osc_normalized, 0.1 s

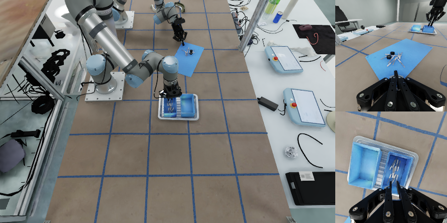R 438 -516 72, 0 0 -100, -97 -25 0, 18. L 554 42 16, 35 -75 -56, -90 -43 0, 0. Camera 419 -1112 993, 0 48 -88, 100 -1 0

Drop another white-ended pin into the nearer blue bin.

[0.000, 0.000, 0.000, 0.000, 0.000, 0.000, 0.60, 0.000, 0.000, 0.000, 0.000, 0.000, 0.000, 1.00]
